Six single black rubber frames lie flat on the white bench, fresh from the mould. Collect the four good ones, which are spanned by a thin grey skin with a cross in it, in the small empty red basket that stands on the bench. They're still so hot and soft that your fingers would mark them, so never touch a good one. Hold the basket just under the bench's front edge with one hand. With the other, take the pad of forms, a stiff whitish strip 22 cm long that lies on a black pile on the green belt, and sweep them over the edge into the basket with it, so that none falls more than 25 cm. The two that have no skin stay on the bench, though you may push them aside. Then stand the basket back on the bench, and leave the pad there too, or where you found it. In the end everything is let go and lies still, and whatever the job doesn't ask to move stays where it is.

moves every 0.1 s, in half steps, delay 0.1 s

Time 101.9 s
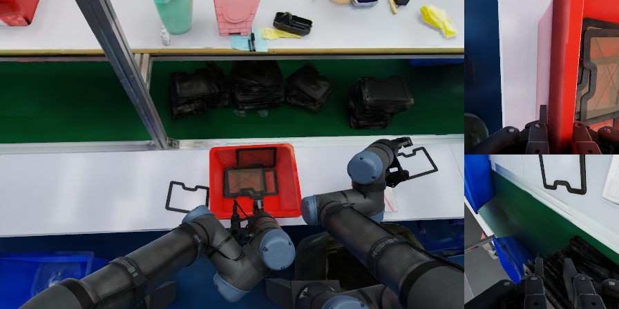C568 R643690342571551549441581499022 L527719287496590542492457590015

L500500500500500500529
L500500500500500500519
L500500500500500500506
hold
hold
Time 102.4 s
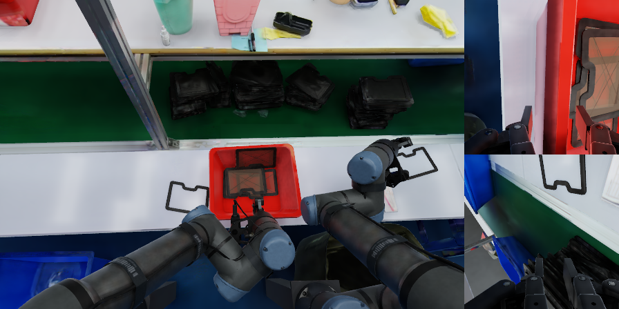C568 R643690342571551549441581499022 L527719287496590542492457590044

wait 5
L501464484
L504428466
L506398454
L504400454
L504400456
L504400456
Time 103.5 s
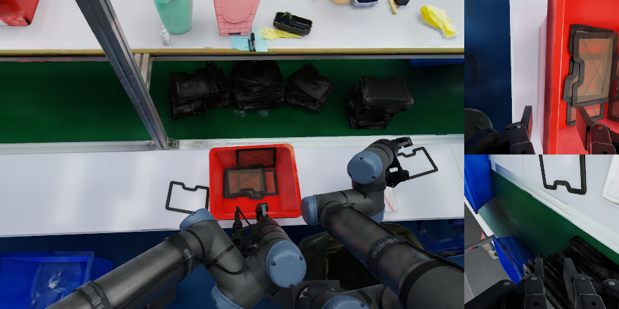C568 R643690342571551549441581499022 L527702279496591542492457590044

L503436472
L501474488
hold
hold
hold
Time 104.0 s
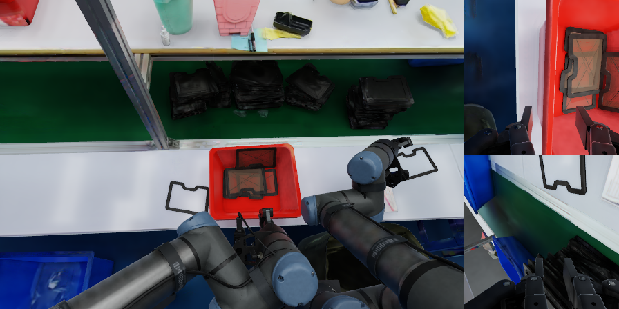C568 R643690342571551549441581499022 L528691274496590543492457590044

hold
hold
hold
hold
hold
